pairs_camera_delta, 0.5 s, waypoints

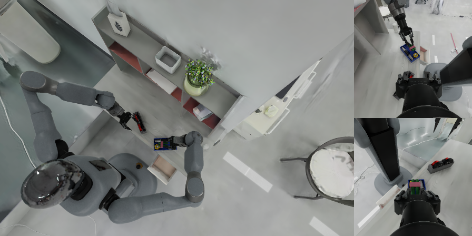R -90 186 1526, -65 18 74, 0 -97 24, 32. L -283 56 1436, 41 53 74, -56 79 -25, 60. Camera 1611, 0 -25 -97

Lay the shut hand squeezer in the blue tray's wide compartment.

R: position x=+12 y=+8 z=+8 rotation rx=-0.2 ry=-0.1 rz=-2.6 grip=-32 | L: position x=+0 y=+0 z=+0 rotation rx=-0.1 ry=+0.2 rz=+0.0
